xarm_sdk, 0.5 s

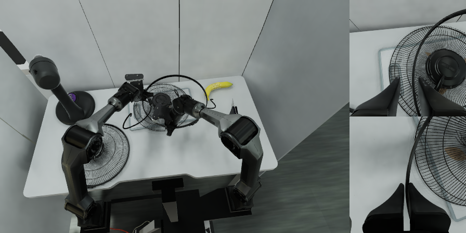R 314 -35 122, 10 28 -95, 96 -29 2, 4. L 482 90 160, 55 -5 -83, -10 -100 -1, 25. Camera -145 -38 940, 53 -3 -85, -10 -99 -2
right.set_servo_cartesian([314.4, -34.6, 121.8, 179.0, -17.6, 73.3])
right.set_gripper_position(37)
left.set_servo_cartesian([481.9, 90.2, 159.7, -179.5, -33.8, -5.8])
left.set_gripper_position(217)

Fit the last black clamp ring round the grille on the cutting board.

right.set_servo_cartesian([316.7, -29.9, 120.1, 178.9, -18.5, 73.3])
right.set_gripper_position(9)
left.set_servo_cartesian([486.1, 85.4, 157.4, -179.9, -34.7, -5.4])
left.set_gripper_position(220)
